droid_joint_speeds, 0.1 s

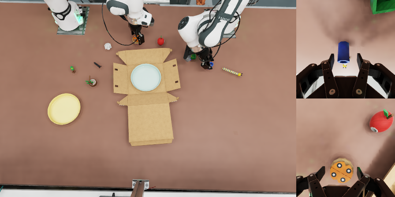R joints 46 21 25 -138 -20 154 -35, 130 -59 27, -2 -2 -100, 84 54 -3, 89. L joints -35 12 -7 -151 51 128 18, 312 405 38, 18 63 -76, -96 27 0, 57. Camera 838 29 927, -32 -1 -95, -2 100 0

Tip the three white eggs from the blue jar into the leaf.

[-0.07, 0.02, 0.06, 0.01, -0.07, 0.00, 0.03, 0.00, 0.01, 0.00, -0.01, -0.01, 0.03, 0.02, -0.02, 0.81]
